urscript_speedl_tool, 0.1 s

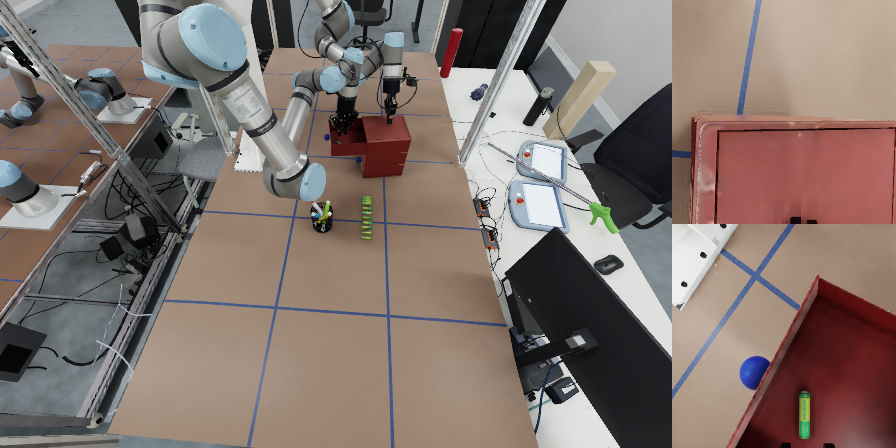R 25 787 1043, -11 99 -7, 83 13 54, 26. L 236 777 1108, 3 90 -43, 9 -43 -90, 8. Camera 1009, 0 82 58, 100 0 0

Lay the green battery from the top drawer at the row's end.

speedl(in_tool([-0.001, 0.005, 0.057, 0.00, 0.00, 0.00]), a=5) # right
rq_move(179) # right
speedl(in_tool([0.000, 0.000, 0.000, 0.00, 0.00, 0.00]), a=5) # left
rq_move(233) # left
